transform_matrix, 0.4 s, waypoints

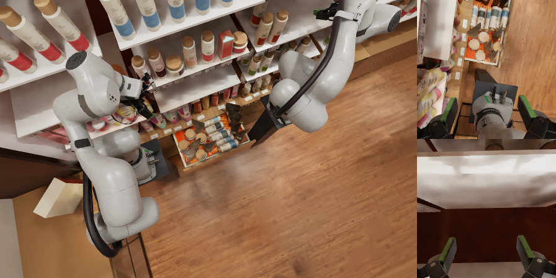R 246 -680 393, 85 0 -53, -1 100 -1, 91. L 88 268 362, -9 -24 -97, -96 -23 15, 91. Camera -318 148 1120, 23 -9 -97, -38 -92 -1
right matrix: -0.529 -0.008 0.848 0.246 -0.015 1.000 0.001 -0.680 -0.848 -0.012 -0.529 0.393; gripper: 0.091
left matrix: 0.255 -0.963 -0.090 0.088 -0.944 -0.228 -0.238 0.268 0.209 0.145 -0.967 0.362; gripper: 0.091

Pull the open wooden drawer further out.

left matrix: 0.087 -0.996 0.012 0.036 -0.957 -0.087 -0.278 0.148 0.278 0.013 -0.960 0.244
